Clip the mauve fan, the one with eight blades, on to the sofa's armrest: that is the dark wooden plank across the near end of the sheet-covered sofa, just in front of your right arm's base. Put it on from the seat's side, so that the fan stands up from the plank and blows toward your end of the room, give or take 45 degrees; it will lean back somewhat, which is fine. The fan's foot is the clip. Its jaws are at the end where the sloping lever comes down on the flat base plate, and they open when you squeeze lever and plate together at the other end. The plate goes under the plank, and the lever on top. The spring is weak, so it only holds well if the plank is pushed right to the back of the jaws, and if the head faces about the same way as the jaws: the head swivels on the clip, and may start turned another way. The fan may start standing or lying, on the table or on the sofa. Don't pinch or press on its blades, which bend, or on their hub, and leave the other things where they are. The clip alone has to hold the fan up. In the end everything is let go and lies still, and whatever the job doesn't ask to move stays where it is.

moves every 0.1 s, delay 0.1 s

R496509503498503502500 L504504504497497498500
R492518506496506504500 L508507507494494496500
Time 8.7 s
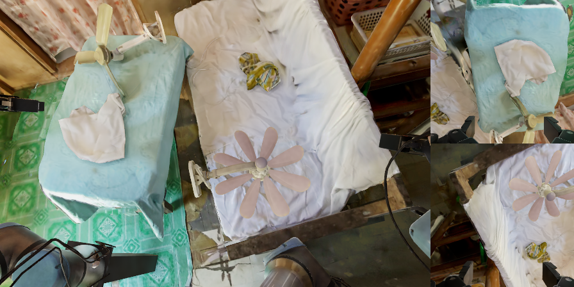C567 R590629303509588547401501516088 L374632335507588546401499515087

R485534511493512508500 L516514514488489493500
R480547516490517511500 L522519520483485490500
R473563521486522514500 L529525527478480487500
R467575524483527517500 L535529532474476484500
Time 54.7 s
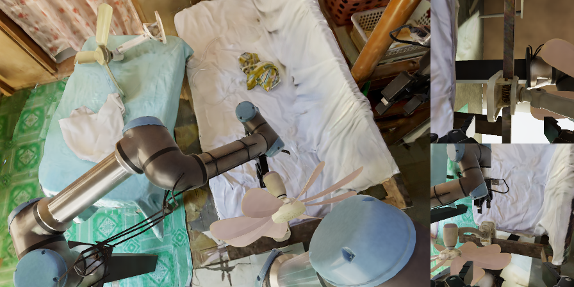C567 R594640325472592473592534519087 L533745305513514402500401485087

hold
hold
hold
hold
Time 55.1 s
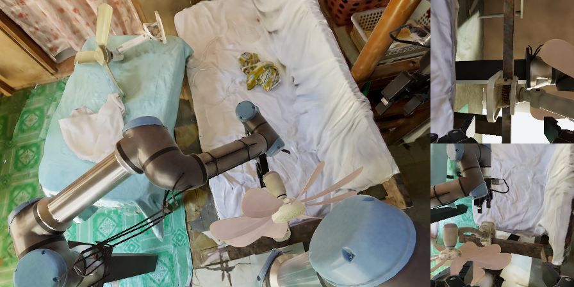C567 R594640325472592473592534519087 L533745305513515402499401485087

hold
hold
hold
hold
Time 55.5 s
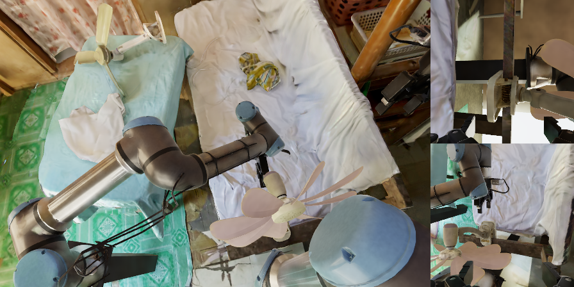C567 R594640325472592473592534519087 L533745305513514402499401485087

hold
hold
hold
hold
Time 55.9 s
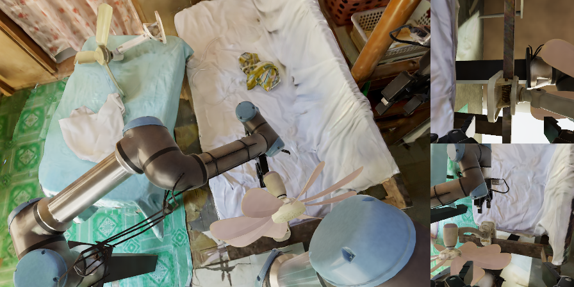C567 R594640325472592473592534519087 L533745305513514402500401485087

done
